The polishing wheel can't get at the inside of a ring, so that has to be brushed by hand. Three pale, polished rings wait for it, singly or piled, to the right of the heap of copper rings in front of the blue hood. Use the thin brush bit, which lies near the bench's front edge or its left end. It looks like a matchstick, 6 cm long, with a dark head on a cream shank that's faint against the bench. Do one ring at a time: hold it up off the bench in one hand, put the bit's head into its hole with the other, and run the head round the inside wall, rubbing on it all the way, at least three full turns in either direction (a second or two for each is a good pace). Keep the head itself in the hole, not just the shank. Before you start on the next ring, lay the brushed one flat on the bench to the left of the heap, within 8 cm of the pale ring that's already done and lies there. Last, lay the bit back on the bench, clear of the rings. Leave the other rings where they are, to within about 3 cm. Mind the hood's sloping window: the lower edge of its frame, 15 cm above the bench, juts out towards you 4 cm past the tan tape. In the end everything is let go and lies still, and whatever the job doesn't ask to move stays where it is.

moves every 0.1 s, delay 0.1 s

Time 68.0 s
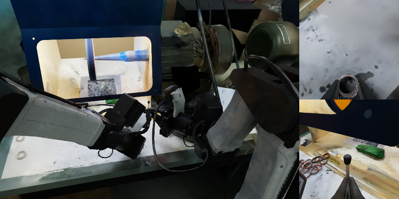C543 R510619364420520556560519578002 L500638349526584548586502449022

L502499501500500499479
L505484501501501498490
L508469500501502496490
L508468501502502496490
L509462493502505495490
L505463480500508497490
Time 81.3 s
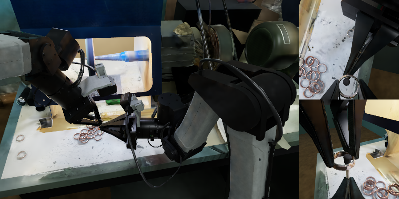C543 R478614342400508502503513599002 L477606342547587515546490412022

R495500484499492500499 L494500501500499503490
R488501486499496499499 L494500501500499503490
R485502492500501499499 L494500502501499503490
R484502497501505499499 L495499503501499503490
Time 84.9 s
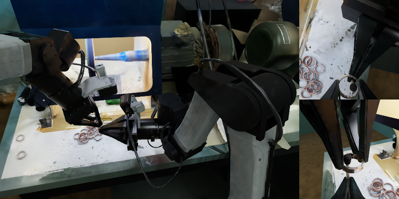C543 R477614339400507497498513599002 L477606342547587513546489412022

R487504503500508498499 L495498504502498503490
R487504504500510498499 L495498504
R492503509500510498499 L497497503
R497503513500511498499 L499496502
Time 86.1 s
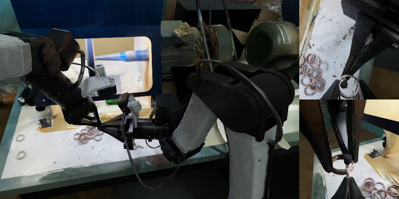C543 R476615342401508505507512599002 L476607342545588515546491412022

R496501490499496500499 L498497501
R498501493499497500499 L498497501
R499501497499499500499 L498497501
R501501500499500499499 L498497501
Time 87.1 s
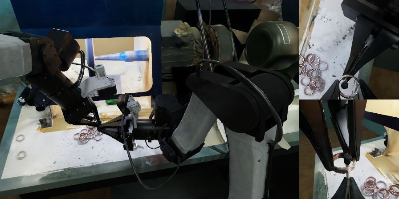C543 R476615341401509505506513599002 L476607342545588514546491412022

R499499498 L499497501
R499499498 L499497501
R499499498 L500497501
L500497501
L500497501
L500497501
L500497501
L500497501
L500497501
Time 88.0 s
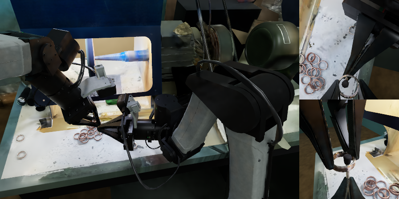C543 R476615341401509505506514599002 L476607342544589515547491412022

L500498501
hold
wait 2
R500511494495498498499
R500523488491496495499
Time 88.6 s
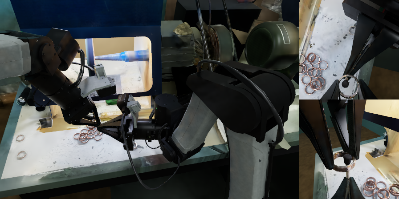C543 R476615341401509505506513599002 L476607342544588515547492412022

R500527485488496493499
R500528484487496492499
R501524487489497494499
R501519490492498495499
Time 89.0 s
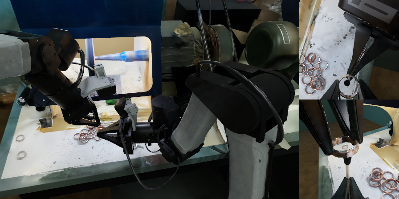C543 R476619340401515502505522598002 L476607342544588515547492412022

R512514494495499497499 L492498499500496499490
R522509497497499498499 L484498497501492499490
R532504504500503500499 L473503493502487499490
R538498513502507502499 L463513489500482500490
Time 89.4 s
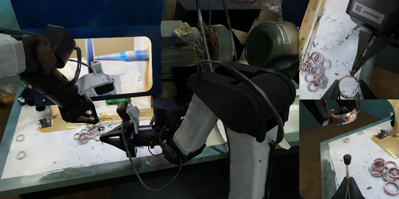C543 R479622339402518502507525596002 L474604343544587520550494414022

R530497510502506502499 L468519488497485501490
R527499514501506501499 L471523489497485501490
R527499519500507501499 L472525490498485500490
R530499526500509502499 L468527488497483500490
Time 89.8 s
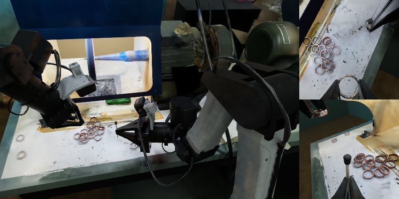C543 R489621345402517512516523596002 L464606341541586530563497423022

R530500528499510502499 L468527488497483501490
R529501529498510502499 L468528489497483501490
R529504531497510502499 L468529488497483500490
R529504534497511502499 L465531488498481500490
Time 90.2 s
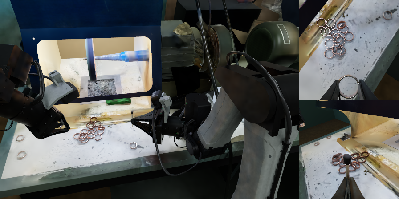C543 R498620354404515524527522594002 L455610340536585538575498433022

R529506534496512501499 L463533486498479500490
R522507525495509501499 L471529486497483500490
R517508520495508501499 L470531486497483500490
R514510517495507501499 L468534488498481500490
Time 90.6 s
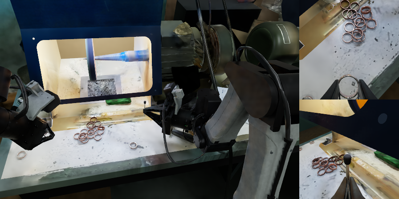C543 R508619364408514536538521590002 L443616338527584548587500451022

R512510515495506500499 L473531487496484500490
R508509511495504500499 L478538486495483499490
R505508508496503501499 L480543490497481499490
R504507506497502501499 L484541487495484499490
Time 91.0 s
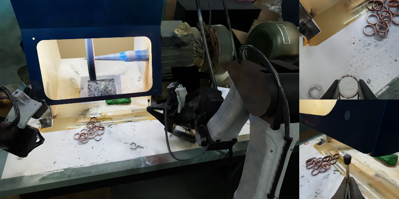C543 R510620366409514539541522588002 L434622338518582555594502466022

R503503505498502501499 L492544486493488499490
R502500504499501501499 L497545490494491499490
R502500504 L500544488492493499490
R502500504 L501540485491496499490
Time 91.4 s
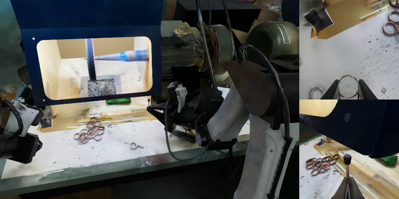C543 R510619366409514539541522588002 L431630339511580558598503478022

R502500505 L502529487493498499490
R502501505 L503523487494499499490
R502501505 L503520486494500499490
R502501504 L503519487494500499490
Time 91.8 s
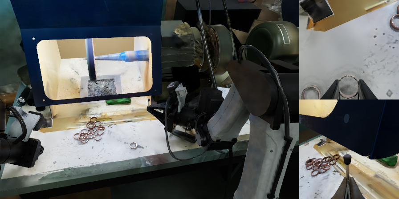C543 R510619366409514539541522588002 L430634338510581557598502481022

R502501504 L503518487494500500514
R502501504 L503518487494500500514
R502501504 L503518487494500500512
R502501504 L503518487494500499500
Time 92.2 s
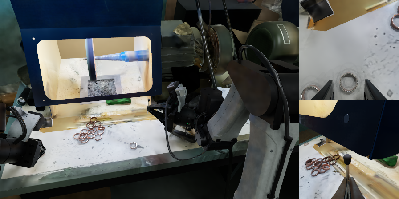C543 R510619366409514539541522588002 L430634338509581557598502481035

R502502503 L504518487494501499500
R502503502 L503515490495501500500
R501504501 L500505491496500500500
R501504501 L498497489496499501500
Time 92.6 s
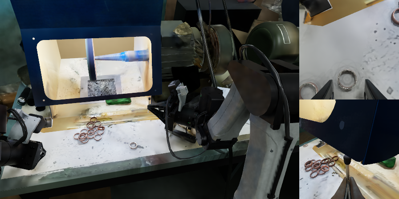C543 R510618367409513540542522588002 L431636337510583556598501481035

R500504500 L499481490497500501500
R500504500 L500463497501502501500
R500504500 L499464506504502501500
R500504500 L512471512506504501500
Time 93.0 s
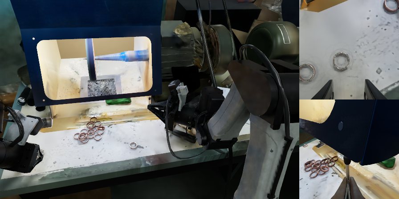C543 R510618367409513540542522588002 L431631332510586551598499482035

R500504500 L528483509503506501500
R500504500 L536486507501506500500
R500504500 L536488510501503500500
R500504500 L536491512501502500500
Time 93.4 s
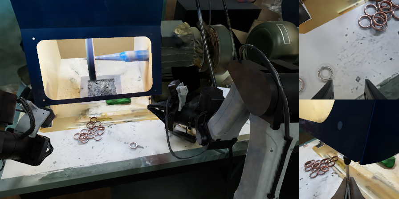C543 R510619367409513540542522588002 L441626335514584552596500473035

R500503500 L537495512501501500500
L537498513500501500505
L538498513501501501505
L537498514501501501500
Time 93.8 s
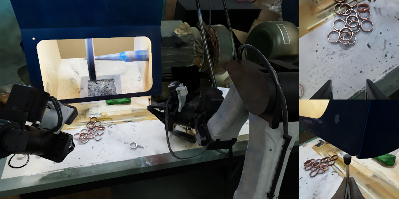C543 R510619367409514540542523588002 L455625337518584551594500466038

L538498514501501500500
L538498515501501500500
L539498514501501500500
L539498514501502501500
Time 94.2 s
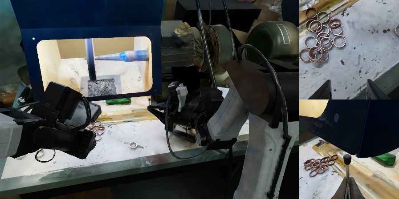C543 R510619367409514540542523588002 L469624340521584550592500461039

L540498514501502501500
L540499515502502500500
L541500515502502500500
L540502514501502500500
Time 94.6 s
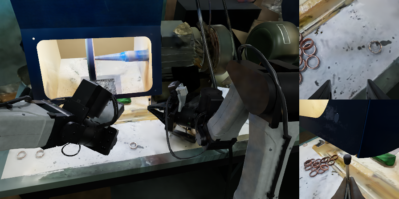C543 R510619367409514540542523588002 L483624343524584550590500456039

L538503513501502501500
L527502511
L518509510501501501500
L512514510501501500500
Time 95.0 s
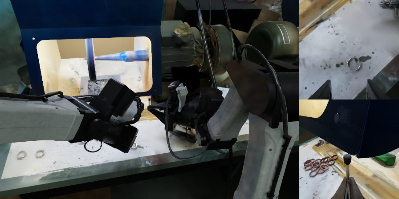C543 R510619367409514540542523588002 L494625345526583549588500453039

L511518508
L510518505500502501500
L509516504
L507513503
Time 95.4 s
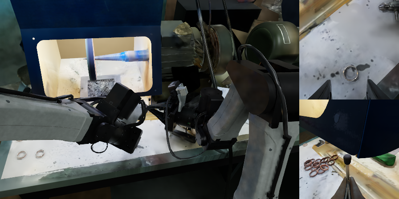C543 R510619367409514540542523588002 L497628347527583550588500452039

L505513502500502502500
L504512502
L503514502500503502500
L502516501499503502500
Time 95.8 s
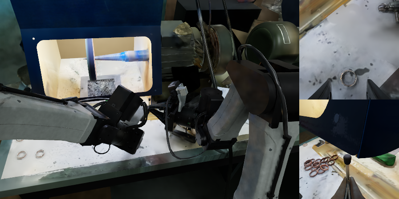C543 R510619367409514540542523588002 L498630348527582550588500452039

L501516499499503502500
L500514498499503502500
L499513497498502503500
L497514496498502503500
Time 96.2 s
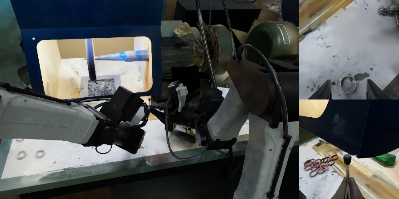C543 R510619367409514540542523588002 L499631350528581551587500452039

L498514496498502503500
L498514496498502503500
L497513496498502503500
L497514496498502503500
L498513496498502503500
L497513496498502503500
L497513496498502503500
L497513496498502503500
L498513496498502503500
L498513496498502503500
L498512496498502503500
L498510496498502503500
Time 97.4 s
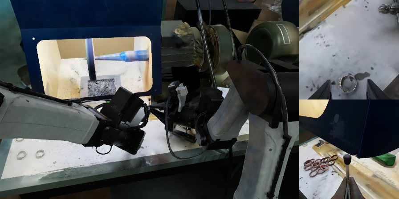C543 R510619367409514540542523588002 L499632349528582551587500451039

L498510497498502503500
L498510497498502502500
L498510497499502502500
L498509497498501502500
L498509496498501502500
L498509497498501502500
L498509497498501502500
L498509496498501502500
L498509496498501502500
L498509496498501502500
L497512495497501503500
L496515494497501504500
L495516494496501504500
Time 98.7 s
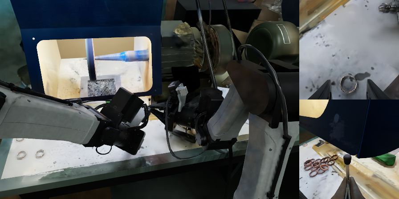C543 R510619367409514540542523588002 L499633349528582550587501451039

L495517494496501504500
L496517494496501504500
L496516495497501504500
L497516496497501503500
